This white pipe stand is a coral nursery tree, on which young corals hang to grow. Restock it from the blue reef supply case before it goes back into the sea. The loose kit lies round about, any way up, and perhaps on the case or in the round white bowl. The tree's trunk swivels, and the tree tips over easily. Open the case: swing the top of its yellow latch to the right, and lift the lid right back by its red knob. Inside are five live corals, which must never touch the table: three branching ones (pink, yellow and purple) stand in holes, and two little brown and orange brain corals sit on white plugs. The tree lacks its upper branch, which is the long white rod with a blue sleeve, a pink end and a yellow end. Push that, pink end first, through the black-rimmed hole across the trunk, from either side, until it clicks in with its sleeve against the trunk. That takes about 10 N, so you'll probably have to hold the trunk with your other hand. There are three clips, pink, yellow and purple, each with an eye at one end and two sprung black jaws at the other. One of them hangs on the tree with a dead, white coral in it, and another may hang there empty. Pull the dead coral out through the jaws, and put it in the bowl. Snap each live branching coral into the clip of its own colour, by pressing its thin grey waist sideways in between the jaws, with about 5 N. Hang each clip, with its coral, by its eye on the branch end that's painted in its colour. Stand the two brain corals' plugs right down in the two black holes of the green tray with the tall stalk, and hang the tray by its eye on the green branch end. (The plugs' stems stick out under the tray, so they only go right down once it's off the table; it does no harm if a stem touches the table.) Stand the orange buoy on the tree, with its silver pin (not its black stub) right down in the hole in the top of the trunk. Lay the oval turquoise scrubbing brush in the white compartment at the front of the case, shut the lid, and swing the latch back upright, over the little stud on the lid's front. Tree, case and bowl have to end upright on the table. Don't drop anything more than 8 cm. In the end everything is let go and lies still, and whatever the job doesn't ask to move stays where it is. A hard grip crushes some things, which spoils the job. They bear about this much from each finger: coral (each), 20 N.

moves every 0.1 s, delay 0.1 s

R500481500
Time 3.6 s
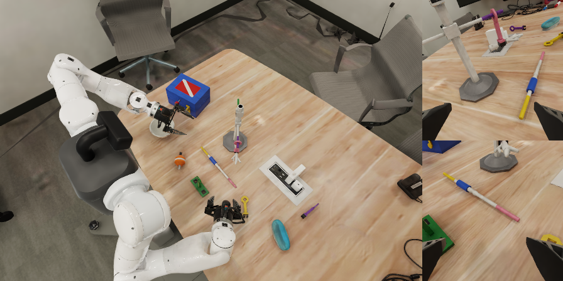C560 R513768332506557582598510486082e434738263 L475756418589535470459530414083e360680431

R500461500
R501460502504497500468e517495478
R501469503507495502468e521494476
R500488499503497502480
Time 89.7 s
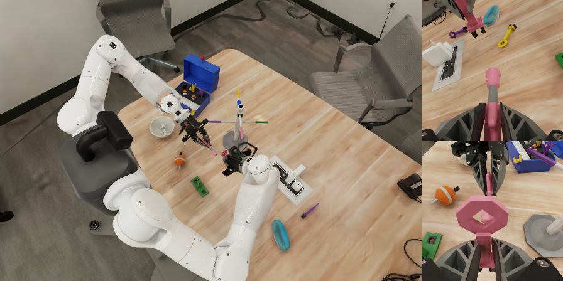C560 R515745369454568557573492568011e511709263 L500758388564554445423541451013e406666439

L522502471487497500500
L520502472488498500500
L513501483493499500500
L511501486495499500500
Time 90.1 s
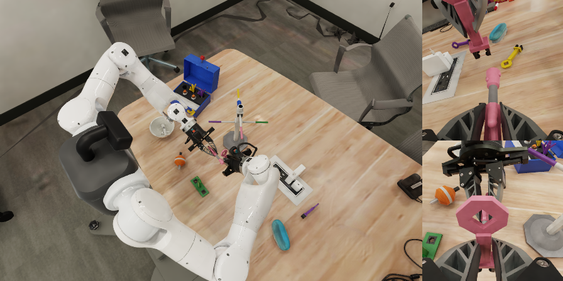C560 R515745369454568557573492568011e511709263 L507759379566546440425533443013e413671438

L512500486494499500500
L511500485494500500500
L509500488495500500500
L507500489496500500500
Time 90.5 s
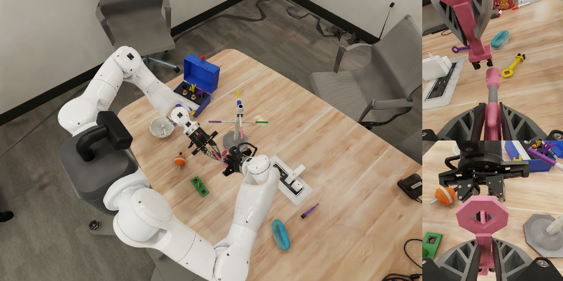C560 R515745369454568557573492568011e511709263 L511760374567542438426527439013e418675437

L506500491496500499500
L505499492497500499500
L505499493498499500500
L506498493497500500500
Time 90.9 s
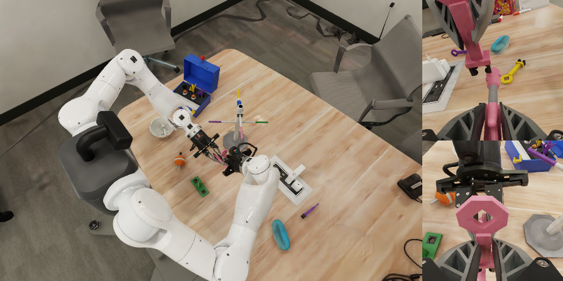C560 R515745369454568557573492568011e511709263 L512760372567539437426525437013e419677436

L505499493497500500500
L504500495
L502499496
L502498498
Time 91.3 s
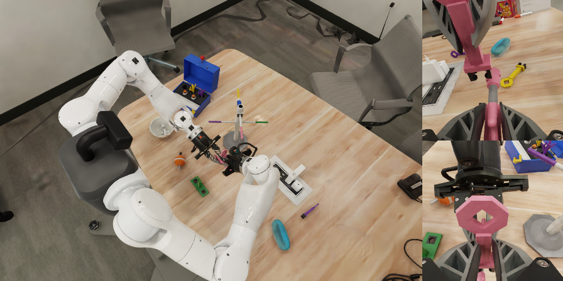C560 R515745369454568557573492568011e511709263 L514760370567538436426523436013e421678436

L501498498
L501498498
L501498498
L501498498
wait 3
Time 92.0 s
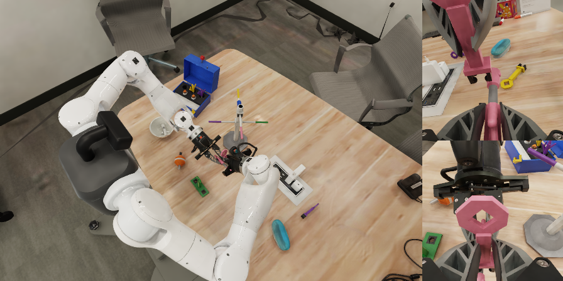C560 R515745369454568557573492568011e511709262 L514760370567538436426523436013e421678435

hold
R499499499502501499490
R497499498504501498490
R496499497505501499490
R496499498505501499490
R496499498505501499490
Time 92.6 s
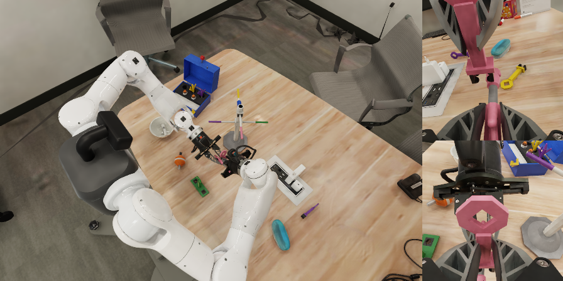C560 R515745368457565562574486566011e509708258 L514760370567538436426523436013e421678435

R496499498504501499490
R497501498504500499490e497495490
R497502498505499500490
R496504497504499500490
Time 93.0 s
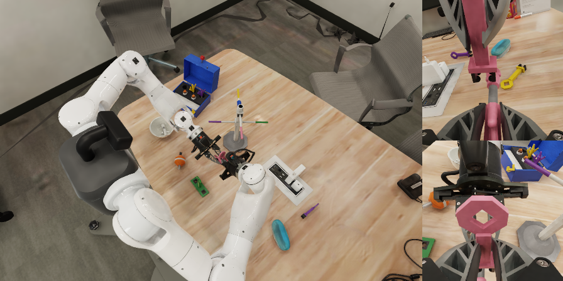C560 R514744368458562566574481565011e507707255 L514760370567538436426523436013e421678435

R496503498504500500490
R497501499505500500490
R497502498505499500490
R498502498503499500490
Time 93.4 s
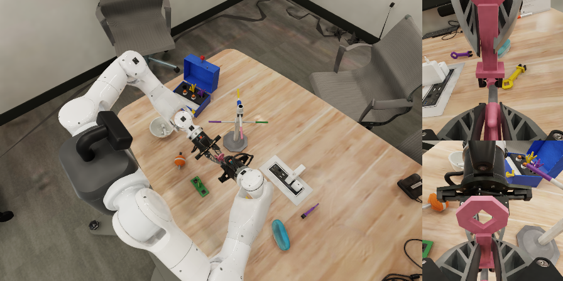C560 R512746367457558570573477564011e506707252 L514760370567538436426523436013e421678435

hold
hold
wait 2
L499496499
L497491499
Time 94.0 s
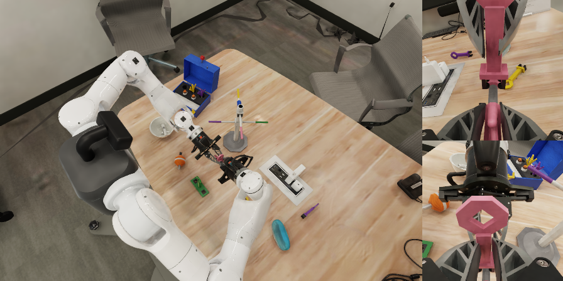C560 R512746367457557570573476564011e505707251 L514759369567538436426523437013e421678436

L497490500
L497491501
L497493500
L498493500
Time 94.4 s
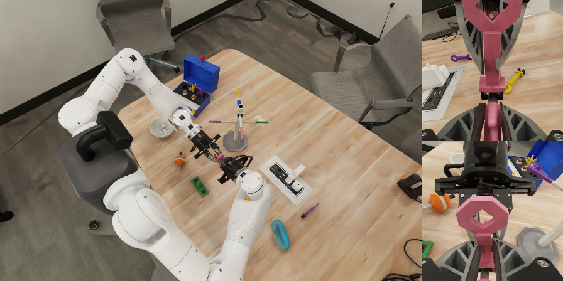C560 R512746367457556570573476564011e505707251 L513756369567538436427523436013e419676436

L497493499
L497492500
L498497500
L499501500
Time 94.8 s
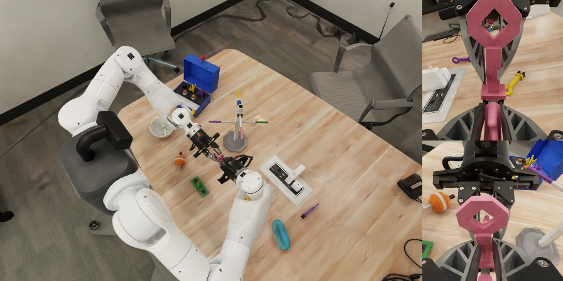C560 R512746367457556570573476564011e505707251 L513753369567538436427524436013e418674437

hold
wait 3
L499501500499500500521
L499501500500500500521
L500501501500500500514
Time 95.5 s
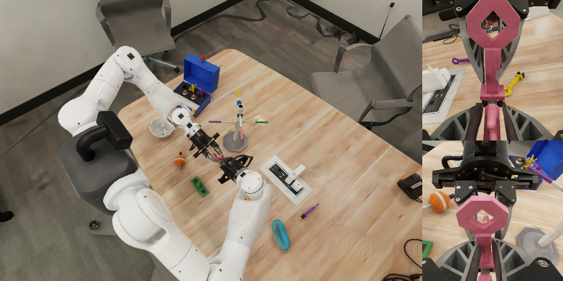C560 R512746367457557570573476564011e505707251 L512753369567537436427523436025e418674437

hold
hold
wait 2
L493497505
L487493511
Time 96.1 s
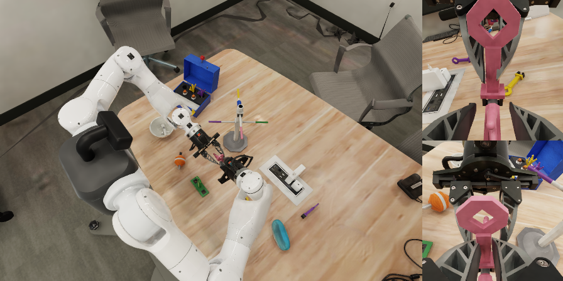C560 R512746367457557570573476564011e505707251 L512753369567537436426523436033e417674437

L481489519
L477487523501500500500
L482491519
L485495518506502499500
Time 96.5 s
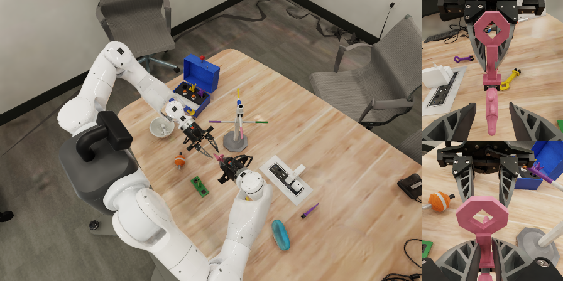C560 R512746367457557570573476564011e505707251 L505750376567538436426523437033e408670439

L483498519511505498500
L484499523515506496500
L486502522516507496500
L488502521516508497516
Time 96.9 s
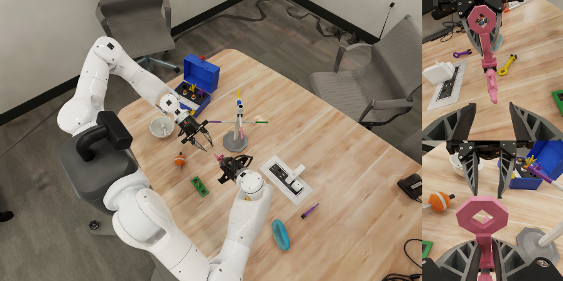C560 R512746367457557570573476564011e505707251 L498749385563547438423539450033e400665440

L489502521517509497516
L490501522516509496510
L491502522516509496500
L491502523516509497500
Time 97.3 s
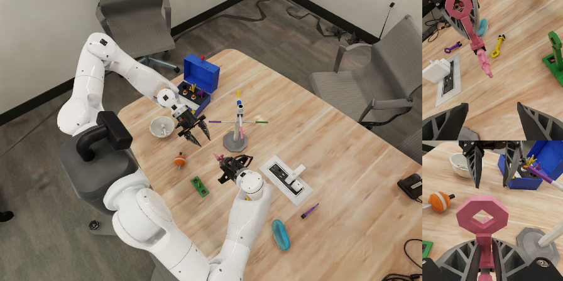C560 R512746367457557570573476564011e505707251 L493750393558558442420553472049e396661439

L492501522515509497500
L493501524515510497500
L493502524515511497500
L494501525515511497500
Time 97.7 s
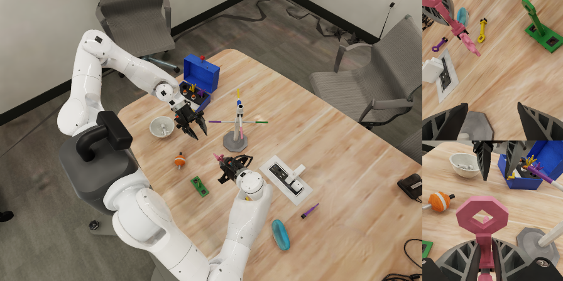C560 R512746367457557570573476564011e505707251 L490751401553566447420559494049e394658438

L494501525515511497500
L495500527514511498500
L495501528514511498500
L496501529515512498500e498499500
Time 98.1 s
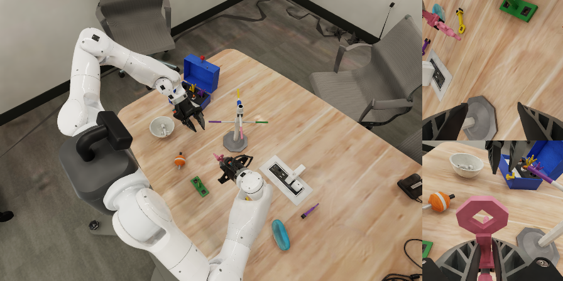C560 R512746367457557570573476564011e505707251 L488752411547575453423561521049e394656438

L496500528514512499500
L498499531514512499500
L498500532514512499500
L499499533514512499500
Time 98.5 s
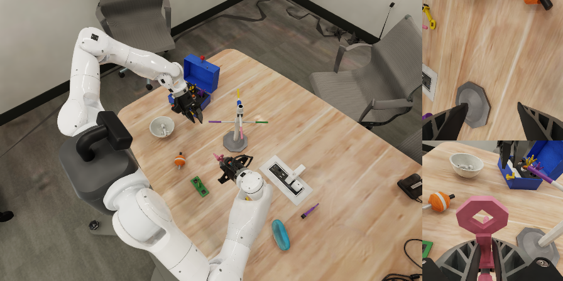C560 R512746367457557570573476564011e505707251 L485753423540583462430555547049e394655438

L499499535514513499500
L500499536514513500500
L499501536513512500500
L500500522508507500500
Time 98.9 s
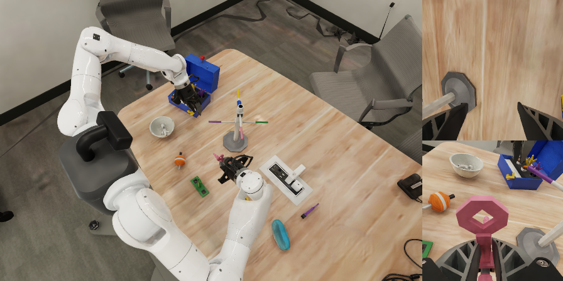C560 R512746367457557570573476564011e505707251 L484754439533591474444542572049e397655437

L500500523507506501500
L500501530510509501500
L501501527509507500500
L501501525508507501500e513495498
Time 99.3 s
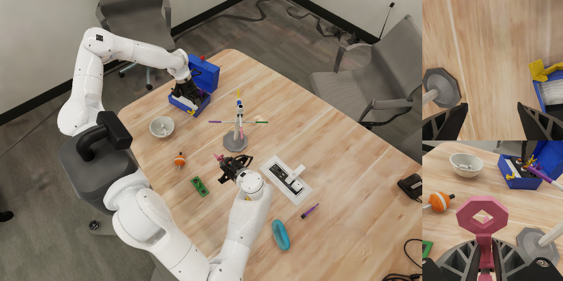C560 R512746367457557570573476564011e505707251 L484754450530594482451532581049e400655437

L500502531510509502500e518494497
L499502531510507502500
L500503530509506501500
L500504532510507502500
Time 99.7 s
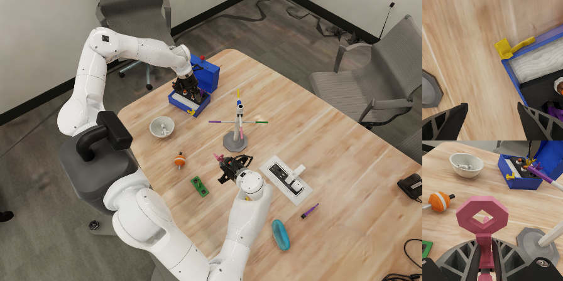C560 R512746367457557570573476564011e505707251 L484755460527596490459521589049e404654437

L500504533510507502500e518498497
L501502519505504501500e515495496
L499503516505503501500
L501502517505503501500
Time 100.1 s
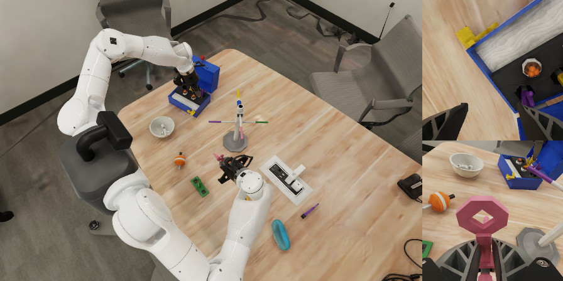C560 R512746367457557570573476564011e505707251 L484757471525597498466510594049e409655436

L500503516505503501500
L500502514504502501500
L500502511503502501500
L501501509502502500500e509498497
